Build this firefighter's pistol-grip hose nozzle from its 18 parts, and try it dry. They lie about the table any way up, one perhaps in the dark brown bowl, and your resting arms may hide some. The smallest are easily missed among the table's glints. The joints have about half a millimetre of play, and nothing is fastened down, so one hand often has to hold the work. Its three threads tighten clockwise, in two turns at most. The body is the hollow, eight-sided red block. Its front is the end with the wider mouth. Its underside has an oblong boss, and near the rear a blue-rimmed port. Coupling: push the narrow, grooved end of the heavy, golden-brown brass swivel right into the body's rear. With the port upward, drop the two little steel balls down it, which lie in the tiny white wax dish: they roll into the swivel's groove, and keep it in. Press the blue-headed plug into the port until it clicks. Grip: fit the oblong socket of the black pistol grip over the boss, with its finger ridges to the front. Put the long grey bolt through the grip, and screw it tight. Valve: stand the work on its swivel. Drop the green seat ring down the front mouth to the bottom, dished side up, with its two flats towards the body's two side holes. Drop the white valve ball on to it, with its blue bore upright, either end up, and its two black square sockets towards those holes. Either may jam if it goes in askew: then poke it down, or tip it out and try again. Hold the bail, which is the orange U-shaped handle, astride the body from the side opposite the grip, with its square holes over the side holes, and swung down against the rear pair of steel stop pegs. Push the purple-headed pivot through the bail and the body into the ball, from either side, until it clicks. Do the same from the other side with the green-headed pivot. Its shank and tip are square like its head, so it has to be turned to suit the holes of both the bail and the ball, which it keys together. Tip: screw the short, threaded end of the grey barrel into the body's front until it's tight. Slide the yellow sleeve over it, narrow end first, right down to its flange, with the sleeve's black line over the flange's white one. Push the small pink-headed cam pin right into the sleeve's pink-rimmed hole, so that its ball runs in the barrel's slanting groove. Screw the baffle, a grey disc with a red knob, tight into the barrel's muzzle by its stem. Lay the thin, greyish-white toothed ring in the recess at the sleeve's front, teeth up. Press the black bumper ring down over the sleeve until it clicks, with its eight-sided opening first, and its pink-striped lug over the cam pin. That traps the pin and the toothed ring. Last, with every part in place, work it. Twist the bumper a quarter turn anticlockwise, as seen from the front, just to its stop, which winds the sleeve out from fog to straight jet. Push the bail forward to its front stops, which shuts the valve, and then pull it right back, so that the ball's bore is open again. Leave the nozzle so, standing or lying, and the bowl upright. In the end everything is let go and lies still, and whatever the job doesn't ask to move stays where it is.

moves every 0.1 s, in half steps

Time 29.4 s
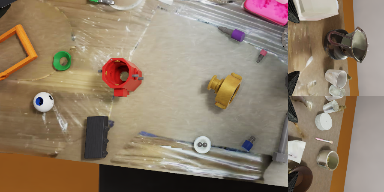C574 R532678341480556580597499525095e516640211 L396686342517562577598499479095e376641211

L505496503e496500503
L518484509504506499500e487498508
L538466517508512499500e473498519
L557450522510518498500e461494530
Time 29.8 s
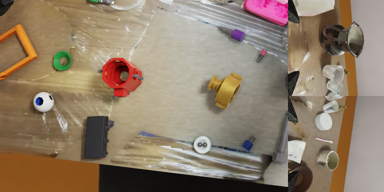C574 R532678341480556580597499525095e516640211 L401683343522559577597498474095e372641213

L571440523510522500500e448492540
L582436515511526502500e438486548
L589440500509530502500e430478552
L590448483507534505500e423470555
